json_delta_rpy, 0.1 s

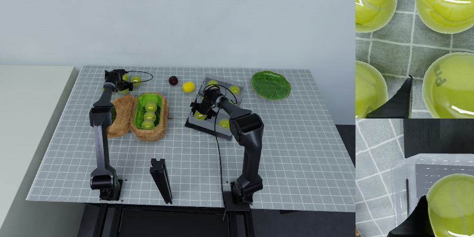R 392 -121 52, 11 15 -98, -34 -92 -17, 62. L 592 355 20, 38 4 -93, 9 -100 0, 84. Camera -166 -21 934, 52 2 -86, 3 -100 -1

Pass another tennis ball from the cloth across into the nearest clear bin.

{"right": {"rotation": {"roll": 0.0, "pitch": 0.0, "yaw": 0.1}, "grip": 0.78}, "left": {"rotation": {"roll": 0.0, "pitch": 0.1, "yaw": 0.0}, "grip": 0.79}}
